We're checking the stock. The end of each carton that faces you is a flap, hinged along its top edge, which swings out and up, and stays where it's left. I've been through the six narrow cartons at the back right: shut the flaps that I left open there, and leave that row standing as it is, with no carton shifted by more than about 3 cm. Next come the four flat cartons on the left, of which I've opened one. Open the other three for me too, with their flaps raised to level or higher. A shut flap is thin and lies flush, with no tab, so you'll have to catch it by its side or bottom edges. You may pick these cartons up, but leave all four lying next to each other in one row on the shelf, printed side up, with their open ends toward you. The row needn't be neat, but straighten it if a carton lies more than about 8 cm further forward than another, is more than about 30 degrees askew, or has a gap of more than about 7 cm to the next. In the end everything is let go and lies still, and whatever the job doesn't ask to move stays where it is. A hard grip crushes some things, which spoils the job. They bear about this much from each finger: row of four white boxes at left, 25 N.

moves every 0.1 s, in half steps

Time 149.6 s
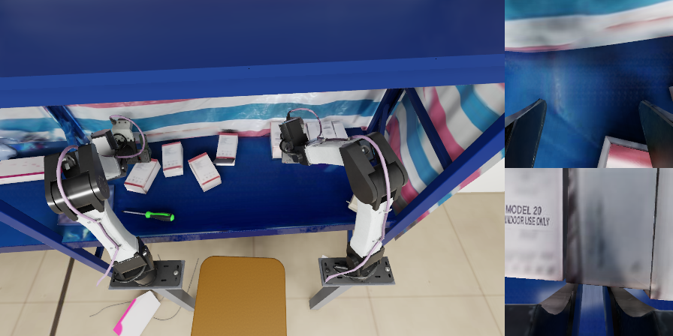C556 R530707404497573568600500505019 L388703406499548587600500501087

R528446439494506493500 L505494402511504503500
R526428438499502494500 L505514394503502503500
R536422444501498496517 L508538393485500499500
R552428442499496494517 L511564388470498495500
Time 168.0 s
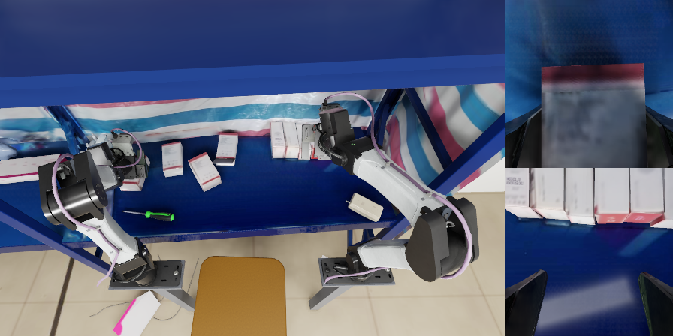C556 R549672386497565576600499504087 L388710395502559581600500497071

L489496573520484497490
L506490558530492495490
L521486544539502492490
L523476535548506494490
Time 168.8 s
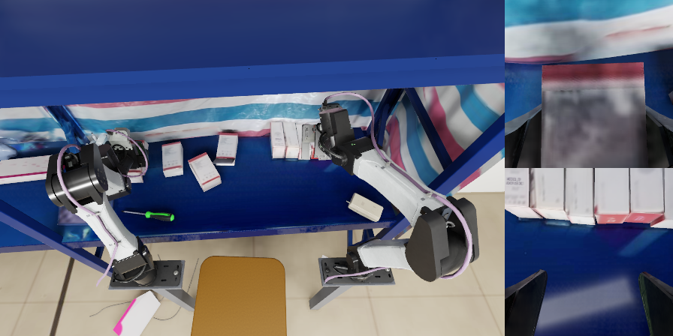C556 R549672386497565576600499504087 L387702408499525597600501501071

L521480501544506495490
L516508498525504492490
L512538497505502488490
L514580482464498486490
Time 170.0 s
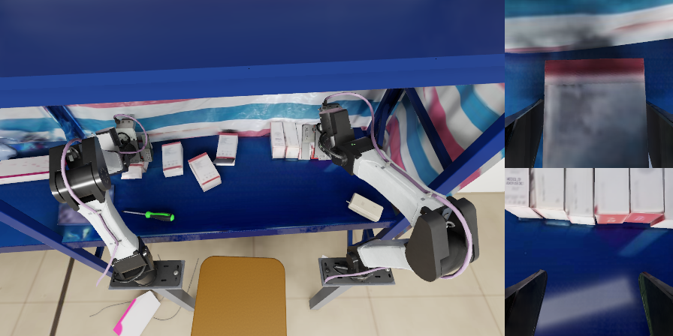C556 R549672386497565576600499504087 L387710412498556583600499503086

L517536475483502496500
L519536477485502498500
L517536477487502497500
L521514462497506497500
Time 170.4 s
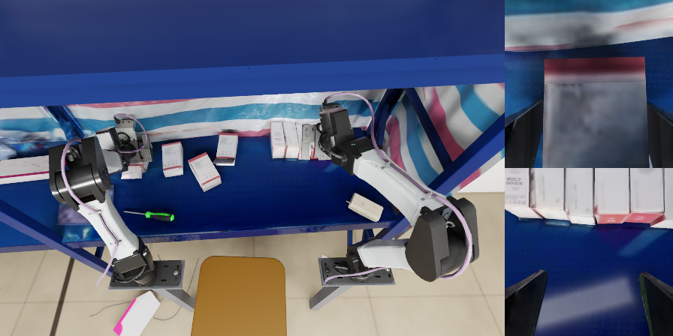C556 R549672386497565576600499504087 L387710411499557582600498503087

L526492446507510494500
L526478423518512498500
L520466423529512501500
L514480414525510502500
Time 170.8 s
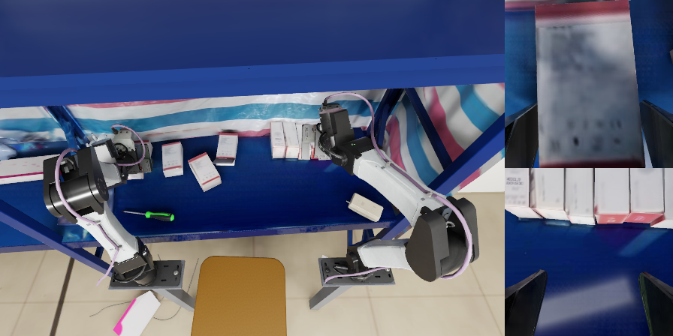C556 R549672386497565576600499504087 L390709398501554584600497501087

L512494408519508501500
L516516405502506500500
L518532407487506497500
L504516452492502500500
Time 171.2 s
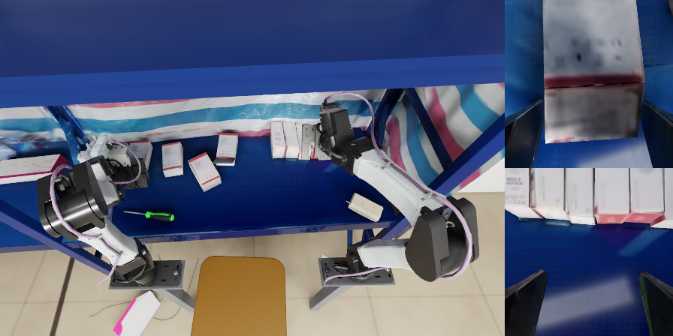C556 R549672386497565576600499504087 L389710385500553585600498501087

L491500488497496503500
L494500500
hold
hold
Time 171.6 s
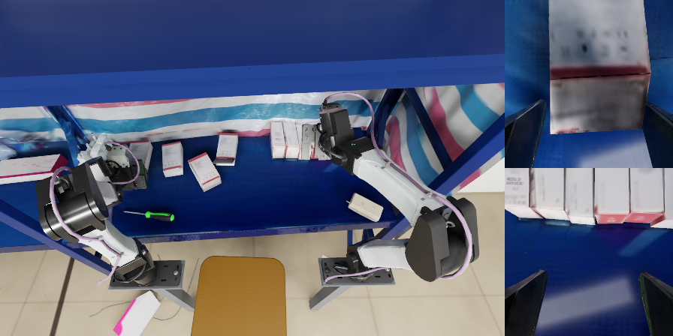C556 R549672386497565576600499504087 L388710384499554584600498502087

hold
hold
L500498502502500501494
L500498502502500501494
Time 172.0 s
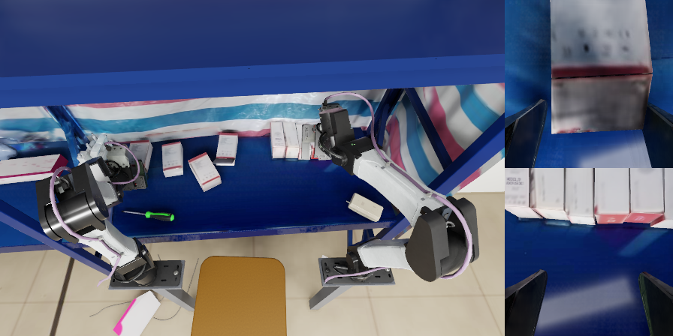C556 R549672386497565576600499504087 L388710384499554584600499503083

L500498502502500501488
L502498501502500501488
L502498501502500501488
L502498501502500501488
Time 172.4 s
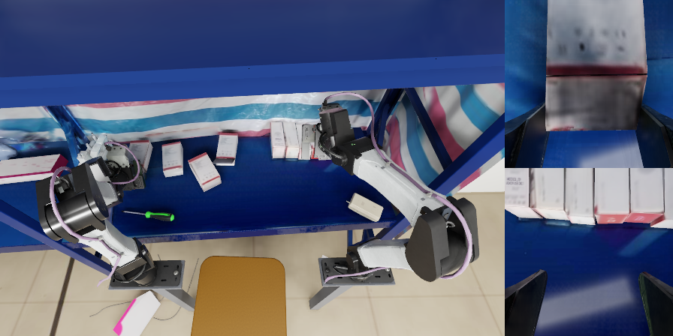C556 R549672386497565576600499504087 L388710384498554584600499503073

L500498502502500501494
L500498500502500501494
L511516477478502495494
L522534455454502491504
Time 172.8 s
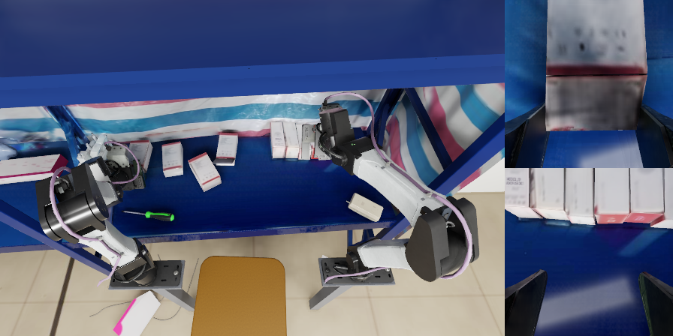C556 R549672386497565576600499504087 L388710384499556583600498503073

L523532445442502490500
L524532438438502491500
L525538428427504489500
L527544417417504488500
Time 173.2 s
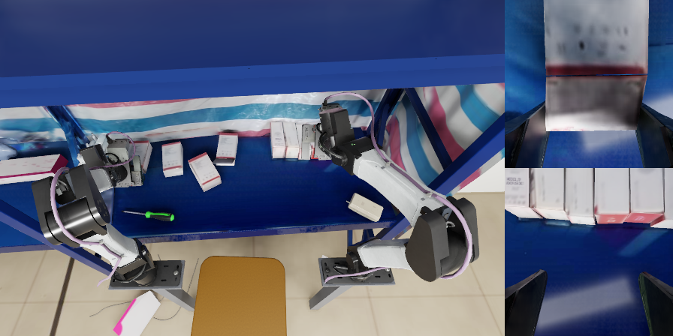C556 R549672386497565576600499504087 L388708381499573568600498503073

L527536417413504489500
L524528422413504489500
L524522422413504489500
L522514424413504491500
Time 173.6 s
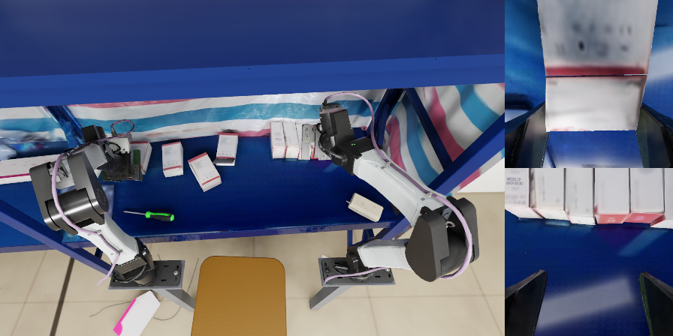C556 R549672386497565576600499504087 L387706379501591542600498503073

L521510427415504490500
L521504429416502492500
L518502448424502492500
L514500466433502494500
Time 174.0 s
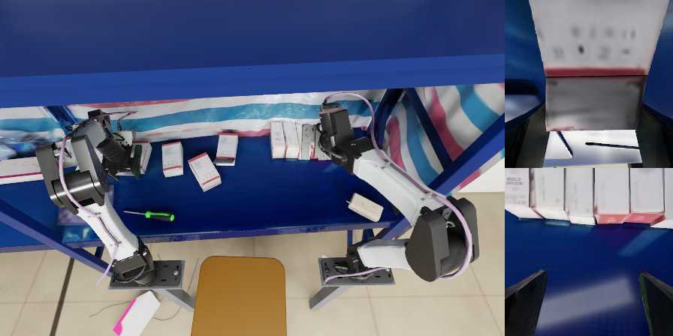C556 R549672386497565576600499504087 L387704379502599515600498501073

L508496484462502495500
L502490493487502497500
L506492482495500497515
L506494482495500497515
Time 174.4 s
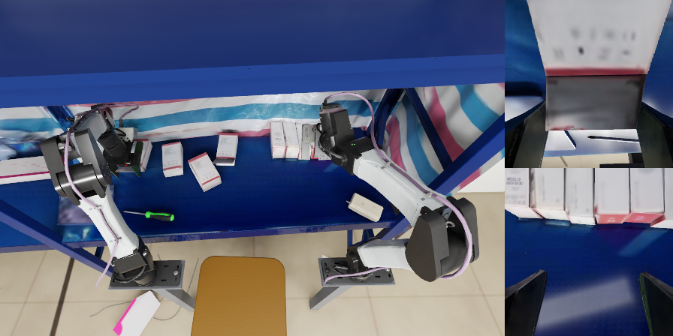C556 R549672386497565576600499504087 L386703380502600509600498501081

L508496484493500498512
L508496484493500498500
L508496484493500498500
L508496482493500498500
L510474508526498498500
L514454534557494496500
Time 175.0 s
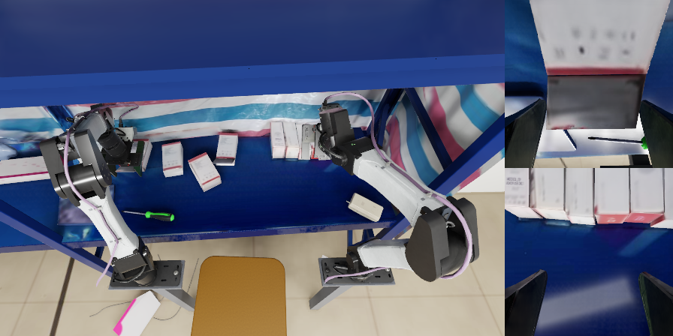C556 R549672386497565576600499504087 L386702381501599514600499501087

L527434543572488499500
L533426551574482500500
L555444565571470503500
L577466570565460505500
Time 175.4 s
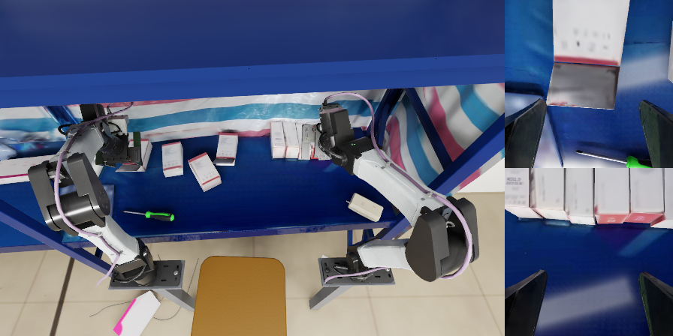C556 R549672386497565576600499504087 L391691385494588547599502510087

L613486573558460502500
L627490574558460500500
L611498559548466501500
L593504543535472502500
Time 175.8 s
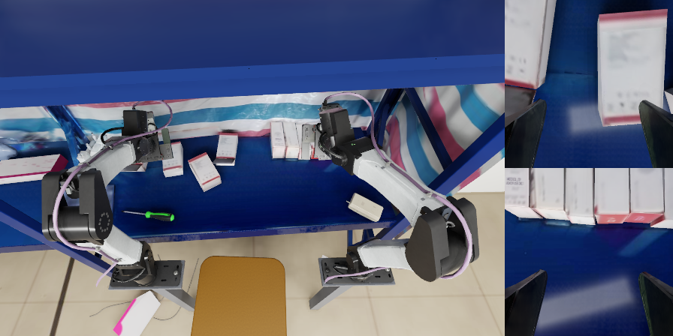C556 R549672386497565576600499504087 L413692393487576564598501519087

L563514530523480501500
L548526517513486501500
L530534505504490499500
L522538499498494500500
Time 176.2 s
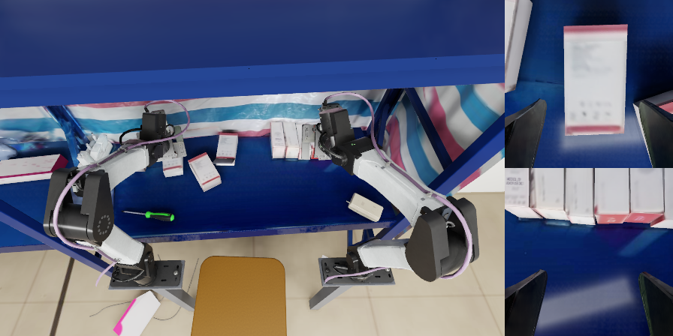C556 R549672386497565576600499504087 L421692396484570569597500523087

L507518496496498501500
L497496497
L495496495
L497496497
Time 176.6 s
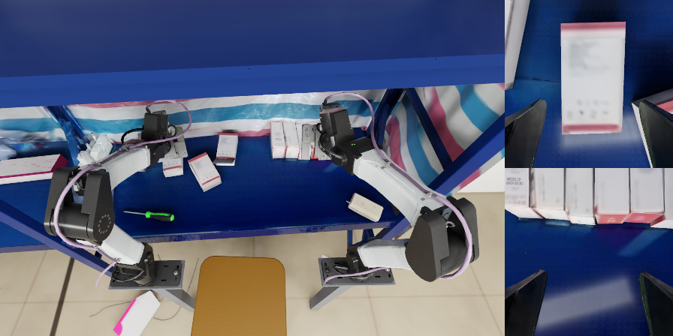C556 R549672386497565576600499504087 L422692396484571569597500523087

L500496498
L500496498
L500496500
L500496500
L500496500
L500496500
L500496500
L500496500
L500496500
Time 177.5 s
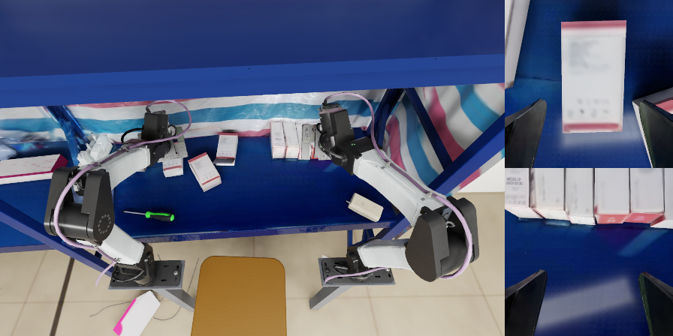C556 R549672386497565576600499504087 L422692396484571568597500523087

hold
hold
hold
hold
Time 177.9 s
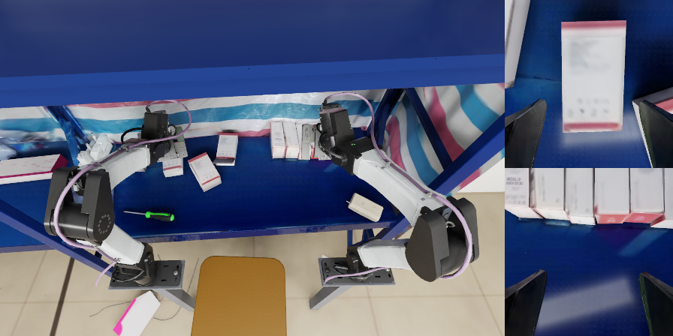C556 R549672386497565576600499504087 L422692396484572568597500523087

L499516537510502500500
L498534577518504498500
L494550586518504498500
L490560577514504497500
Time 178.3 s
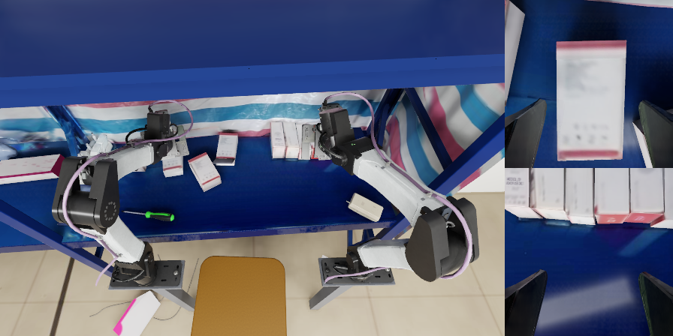C556 R549672386497565576600499504087 L421698402483570570597500523087

L493556545510504498500
L498556523506504499500
L497554513506504499500
L495558503504506499500
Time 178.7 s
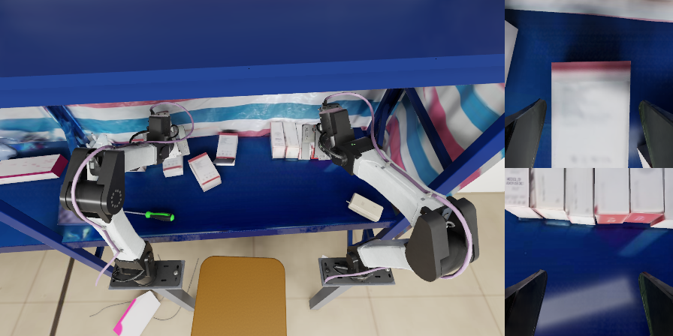C556 R549672386497565576600499504087 L420702407483567572597499523087

L484554504506504500500
L478544510513504501500
L478544510515502502500
L481546507516500504500
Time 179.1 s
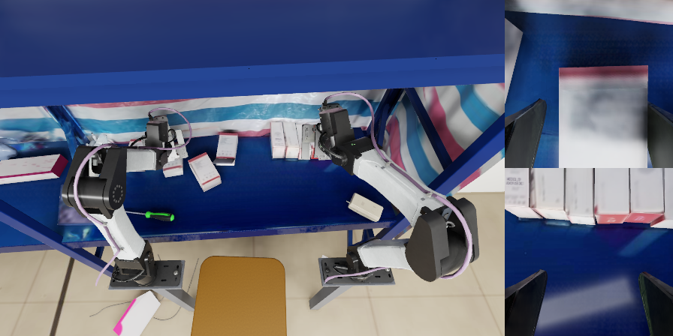C556 R549672386497565576600499504087 L417706408483563576597499523087

L487552497507500504500
L489556490499498504500
L489544490
L489536490
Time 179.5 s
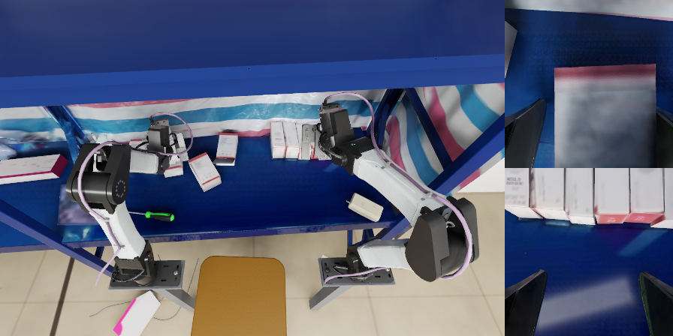C556 R549672386497565576600499504087 L417710408482561577597499523087

L490518492
L488504495
L488504495499498502493
L488504495499498502493
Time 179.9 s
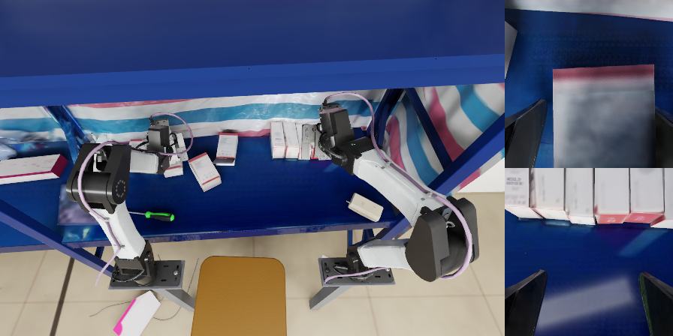C556 R549672386497565576600499504087 L417710408482561577597499523083

L488504495499498502486
L488504495499498502486
L488504495499498502486
L488504495499498502486
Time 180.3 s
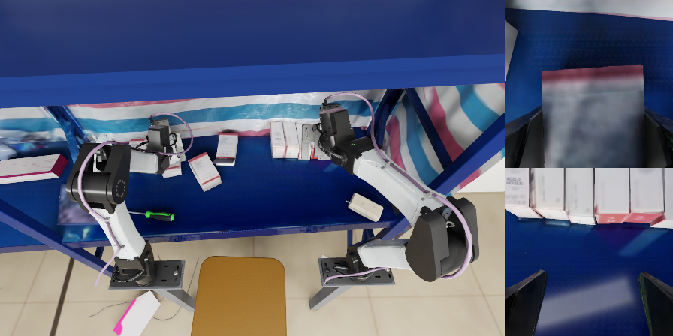C556 R549672386497565576600499504087 L417710408482561577597500523069

L488504495498498500486
L490504494498498500486
L491504496498498500493
L495504495498498500493
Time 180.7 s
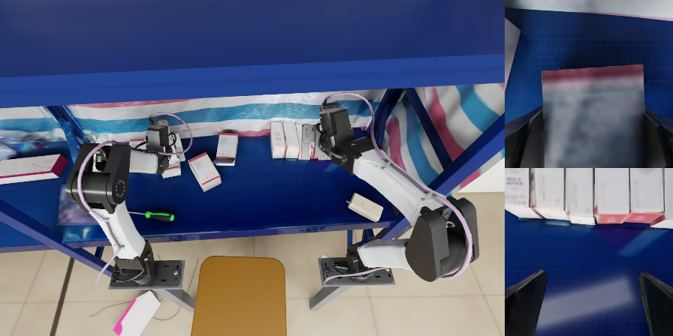C556 R549672386497565576600499504087 L416710408482561577597500523069

L495504495498498500493
L495504495
L495504495
L495504495
L495504495
L495504497
L495504495
L495504497
L495504497
L497504497
L497504497
L497504497
L497504497
L515496492508526500490
L530488488516552498490
L526480487525554500490
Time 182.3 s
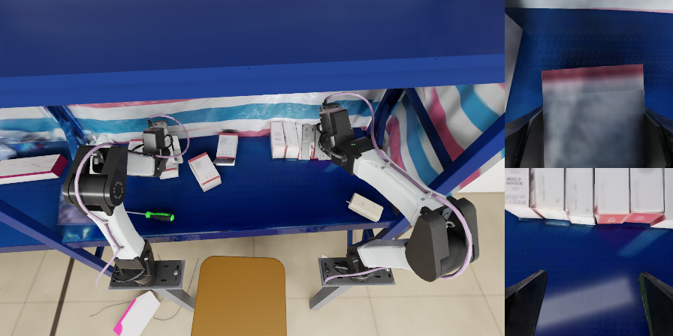C556 R549672386497565576600499504087 L415710406488560579599500516069

L523472494529550501490
L521472511537534501490
L516474523544522502490
L513460534554514501490
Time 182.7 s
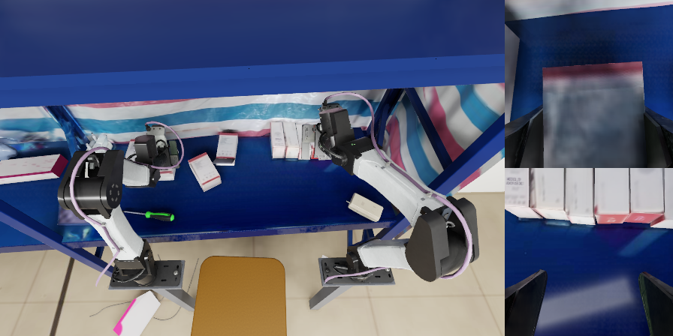C556 R549672386497565576600499504087 L415708405497549587600499504069

L511452536558510502490
L512450532560508500490
L513448526560508500490
L515454517555508499490
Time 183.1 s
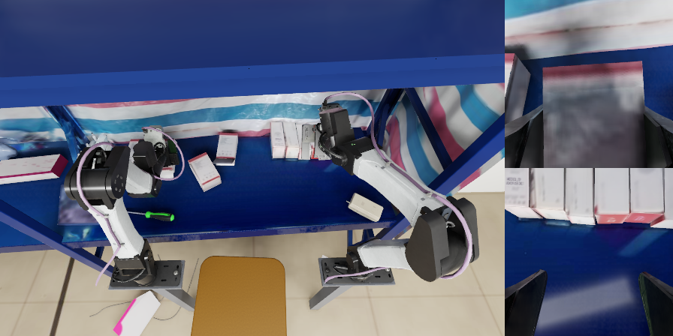C556 R549672386497565576600499504087 L414702410497526596600500503069

L516460508551508498490
L516492504530508497490
L517522504510508498490
L518566489470508495490
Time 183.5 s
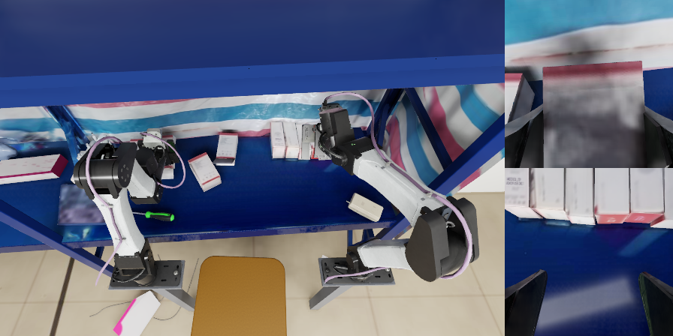C556 R549672386497565576600499504087 L414699412497512599600500503069

L518604475435508494490
L517616469414506494490
L517622459402506495490
L517598469415506496490
